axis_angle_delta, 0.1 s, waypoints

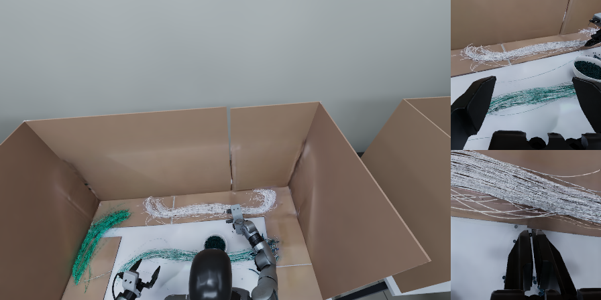R 405 -82 39, 61 10 -79, 17 -98 1, 2. L 156 288 179, 91 -33 -26, -33 -94 4, 82. Camera -67 -36 1089, 68 0 -73, -2 -100 -2

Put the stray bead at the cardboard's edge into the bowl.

right position: 0.2 0.1 0.2; rotation: 0.76 -0.19 0.62 0.7; gripper: 0.0
